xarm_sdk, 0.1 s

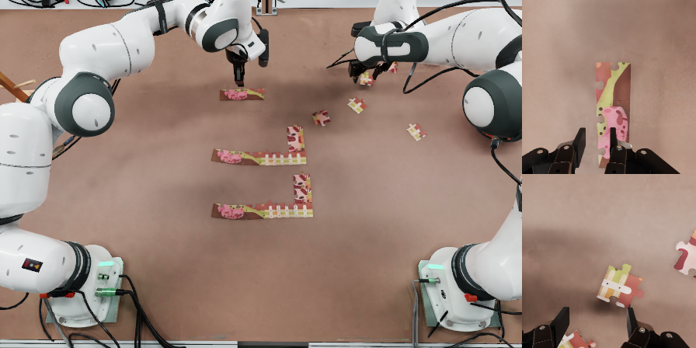R 644 -331 41, -1 -1 -100, 17 -98 1, 66. L 627 96 58, -5 1 -100, -100 -1 5, 30. Camera -87 6 1038, 35 2 -94, 1 -100 -2
right.set_servo_cartesian([643.6, -331.5, 41.2, 179.4, 0.8, 9.9])
right.set_gripper_position(629)
left.set_servo_cartesian([626.8, 96.2, 58.0, 177.3, 0.5, -89.2])
left.set_gripper_position(286)

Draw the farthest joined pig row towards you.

right.set_servo_cartesian([667.8, -355.0, 40.2, 179.9, 0.3, -8.5])
right.set_gripper_position(622)
left.set_servo_cartesian([631.7, 93.6, 47.5, 177.7, -0.2, -89.2])
